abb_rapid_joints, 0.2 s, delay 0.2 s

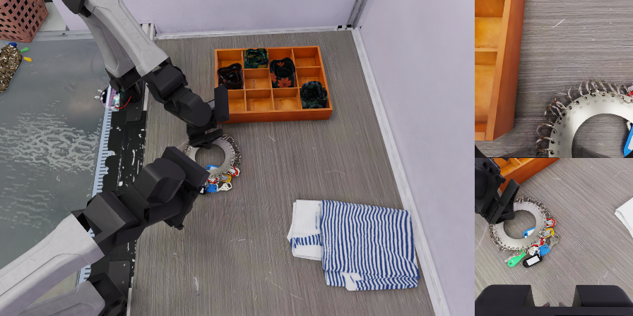R joints 42 61 51 -41 -4 -4, 192 -126 137, 43 46 -78, 73 -68 0, 11. L joints -45 87 44 -23 -23 -39, 236 126 17, 55 1 -84, -1 -100 -2, 63. Camera 291 -361 832, 3 45 -89, 100 -7 0
T_ROB_R: MoveAbsJ [41.6,61.1,50.5,-40.8,-3.7,-4.4], vmax, fine, tool0;
T_ROB_R: g_MoveTo 10.9;
T_ROB_L: MoveAbsJ [-45.2,86.8,43.9,-22.7,-23.3,-39.1], vmax, fine, tool0;
T_ROB_L: g_MoveTo 62.8;

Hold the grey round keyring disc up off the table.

T_ROB_R: g_MoveTo 11.9;
T_ROB_L: MoveAbsJ [-45.3,87.5,43.6,-21.6,-23.9,-39.9], vmax, fine, tool0;
T_ROB_L: g_MoveTo 62.3;
